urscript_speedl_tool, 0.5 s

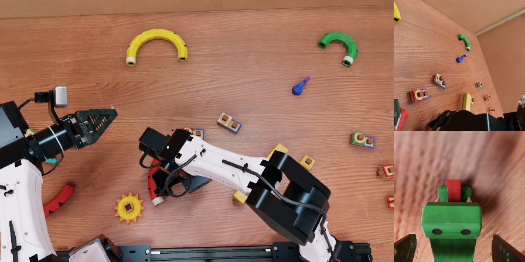R -20 869 197, 12 99 8, -49 -1 87, 60. L -203 651 270, 77 27 58, 50 -82 -29, 91. Camera 908, -1 94 34, 100 1 0

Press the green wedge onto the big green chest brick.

speedl(in_tool([0.012, 0.033, -0.093, -0.14, 0.09, 0.02]), a=5) # right
rq_move(88) # right
speedl(in_tool([0.008, -0.026, -0.007, 0.23, 0.03, -0.16]), a=5) # left
rq_move(95) # left
